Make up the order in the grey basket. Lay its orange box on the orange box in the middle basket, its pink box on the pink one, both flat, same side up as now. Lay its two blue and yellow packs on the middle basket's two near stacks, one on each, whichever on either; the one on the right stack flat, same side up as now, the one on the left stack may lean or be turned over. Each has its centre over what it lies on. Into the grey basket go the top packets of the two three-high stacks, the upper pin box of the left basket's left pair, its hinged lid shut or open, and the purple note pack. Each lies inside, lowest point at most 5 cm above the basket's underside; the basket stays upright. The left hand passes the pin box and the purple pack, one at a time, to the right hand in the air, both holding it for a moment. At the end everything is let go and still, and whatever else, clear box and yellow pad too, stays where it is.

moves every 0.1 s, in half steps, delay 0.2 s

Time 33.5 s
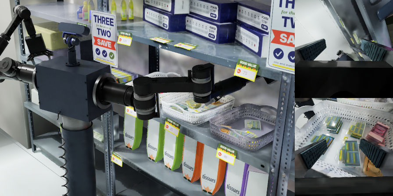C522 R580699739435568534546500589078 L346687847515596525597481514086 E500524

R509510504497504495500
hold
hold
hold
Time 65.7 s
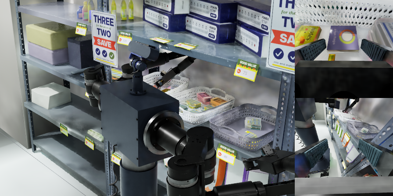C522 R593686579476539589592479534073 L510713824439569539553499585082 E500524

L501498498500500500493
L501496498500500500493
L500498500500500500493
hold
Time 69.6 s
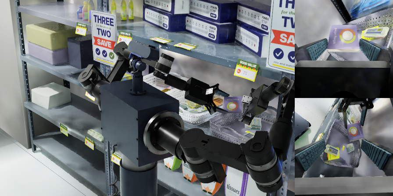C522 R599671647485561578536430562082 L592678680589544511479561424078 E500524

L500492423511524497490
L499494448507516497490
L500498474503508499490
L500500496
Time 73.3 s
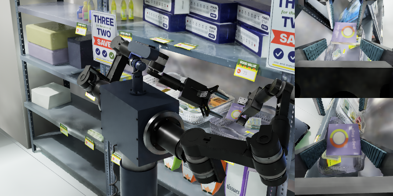C522 R599679656490563577553438558078 L585676668588546504469565431082 E500524

R508526526492544525490 L492526624491456499500
R507524527493542524490 L488522626490456494491
R506524529494542522490 L486520627489458491491
R499526528492542521490 L481518627487460490492
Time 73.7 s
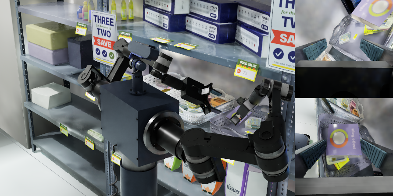C522 R601685662501567574581457539078 L584681694582548531495559420081 E500524

R498526527492540521490 L477516626487460487500
R494528525495540520490 L475514625487460487500
R494528522495542520490 L472514626488460486500
R491528523496544518490 L471514628489460484500
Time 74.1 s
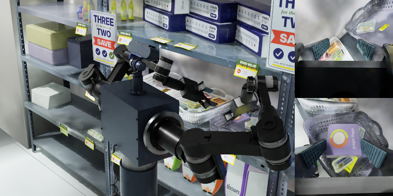C522 R601690667512572568596475509078 L579684722574544550526550417071 E500524

R488530523496546518490 L470512627487460483500
R488532523499546518490 L466510625488456481500
R489532526501546517490 L463512625492454483500
R489534529501544514490 L463510623492452483500
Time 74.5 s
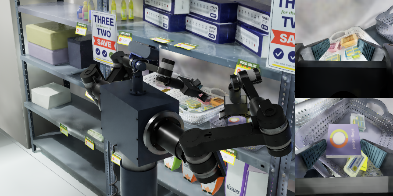C522 R599696672523576561597489478078 L573686746563541566553538425071 E500524

R489536529503542511490 L461508621493450481500
R492544528504528505490 L459508618494450482500
R499550528500512500490 L457508612494448482500
R503542518 L455508604496446484500
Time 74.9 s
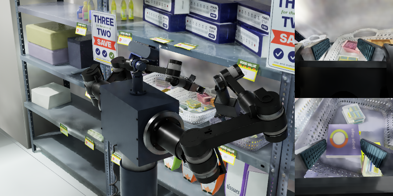C522 R597703678534577554585500447078 L565688772541538583582524449071 E500524

R502534508 L454506598498446485500
R503518502500500500514 L454506594498446485500
R500506500500500500507 L453506588497446486500
R500500500500500500506 L452504583498446487500
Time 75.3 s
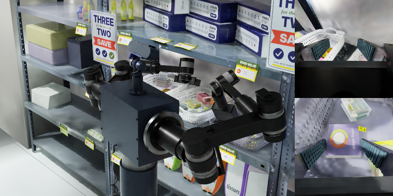C522 R598711681536578552582500443078 L555690795509537592598511486071 E500524

L451504580500446488500
L449506579502446489500
L446504577505448489500
L446504573505452489500
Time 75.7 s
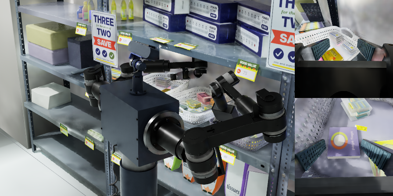C522 R598711681536578552582500443082 L542691816470539587594500533071 E500524

L449506572505456489500
L449508572504466486500
L446508573502474485500
L463514550498486487500
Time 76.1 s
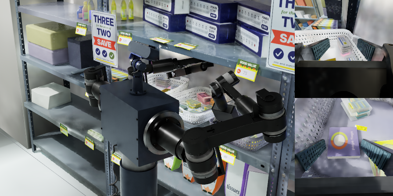C522 R598711681536578552582500443082 L531692832447540575579490561071 E500524

L483522525495496490500
L491514511496498495500
L496504502
hold
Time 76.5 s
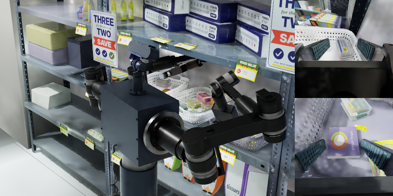C522 R598711681536578552582500443082 L525695840445546570573486567071 E500524

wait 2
L507510504499502495500
L513520506497504489500
L507526504495504490500
L500528504493502493500
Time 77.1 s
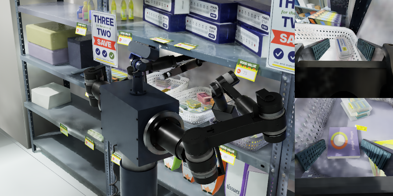C522 R598711681536578552582500443082 L527697840447548570573484566071 E500524

L497526505493502496500
L498524503494502494500
L497514501
L497504501
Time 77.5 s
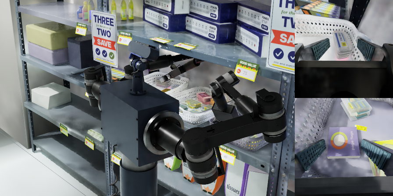C522 R598711681536578552582500443082 L527703841452554569574483565071 E500524

hold
hold
hold
L500500500500500500464
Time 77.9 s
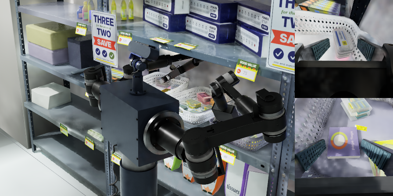C522 R598711681536578552582500443082 L527703841452555569574482565071 E500524

L500500500500500500464
L500502500499500502475
L500500500500500500487
L500500500500500500487
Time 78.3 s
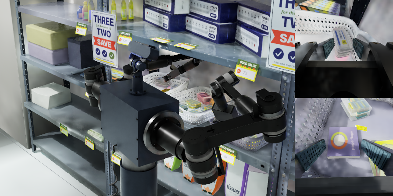C522 R598711681536578552582500443082 L527703841452555569574482565049 E500524

L500500500500500500487
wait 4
R501480498 L501478498506498506490
R500460496502500497500 L503456495512498512490
R531448503507496485500 L530456478513504513490
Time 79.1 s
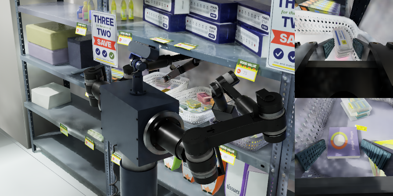C522 R598711681535578552582500443082 L527702841452554569574483565049 E500524

R562442510510490473500 L552462464514510511490
R566442510508480465500 L581462449516522508490
R562446510502470459500 L600460437517530503490
R542458507496464460486 L602464426514534499490
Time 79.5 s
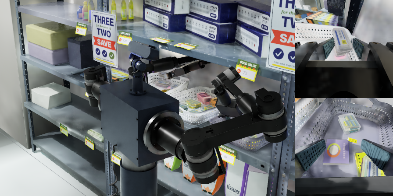C522 R606700682543570558585490449082 L534693836451542576578483560049 E500524

R523466505492462463486 L600466421511536497490
R508470502487464464489 L592474411509540501490
R498472499484464465500 L585482400506542506490
R496476495482464463500 L572488389502544513490
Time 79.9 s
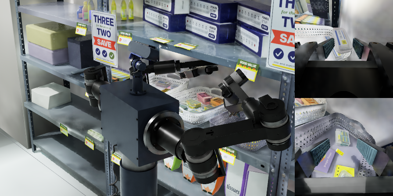C522 R614690683544558568588457480064 L559686816477533592593478531049 E500524

R498480492481468465500 L563492386501548517490
R502486489480468464500 L557494385503550523490
R507492488479468461500 L549494385506550525490
R517502484479470461500 L543494388506552525490
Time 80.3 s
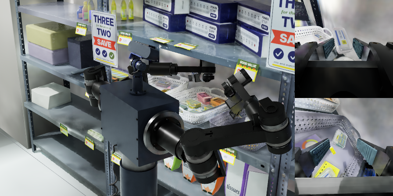C522 R613686682542557571573432511066 L573684792507531595600491496049 E500524

R523512481478472463500 L539496390507552527490
R549520462481474474500 L534496394508550529490
R571530445483476485500 L529496398508548529490
R547502419492482505500 L527494399509548527490
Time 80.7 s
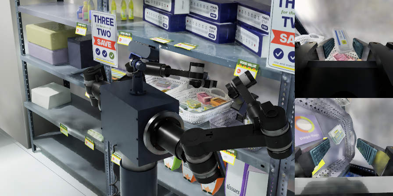C522 R617686678541557572548420535066 L581683770533531589592511462049 E500524

R512472400500484519500 L525494398509548527490
R483452405500476512500 L523494394512550526490
R461448415496466502500 L521492393513550524490
R451448428498458496500 L518492389514550523490
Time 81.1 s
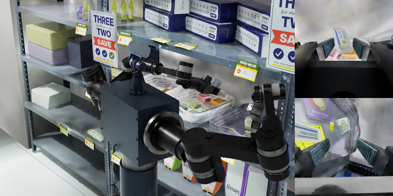C522 R624686661527562574541423549066 L587682748557535574567533433049 E500524

R451448435500454493500 L517492384515552521490
R448446440504454493500 L516492378515552518490
R445444441508452495500 L516490374515552514490
R454454456510466499500 L514488370515550509490
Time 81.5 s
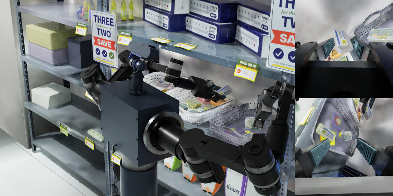C522 R611674644501562578514422561066 L592681719578540548524552418049 E500524

R463464468511480505500 L510488368517550506490
R479492496505490503500 L508488369518548502490
R493514524 L506488368514546499490
R496512518 L503486368515544498490
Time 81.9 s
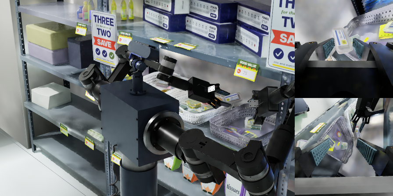C522 R604666637487557581503419558066 L595678694588540524493562422049 E500524

R498504503 L501486367516544493490
L498488377514540492490
L497488390514534492490
L499490422510524495490
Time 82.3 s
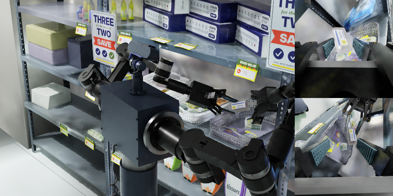C522 R603667640486557581503418558066 L595676666593536498471571436049 E500524

L497494447507516497490
L497496475504508498490
L499500495
hold
